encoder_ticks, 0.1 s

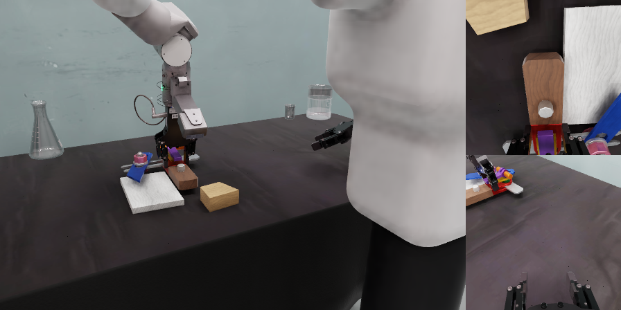R joints 34 78 -79 -119 55 -3 -5, 397 -151 71, 62 62 -47, 70 -71 0, 54. L joints -97 28 127 -76 27 -38 -40, 509 166 38, 17 -1 -99, 9 100 1, 42. Camera -321 454 366, 83 -44 -34, -46 -89 0
2439,2936,1151,695,2677,2018,1993,54,940,2366,3491,1181,2357,1620,1589,42

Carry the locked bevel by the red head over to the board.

2439,2936,1151,695,2677,2018,1993,55,949,2363,3492,1187,2363,1624,1595,0
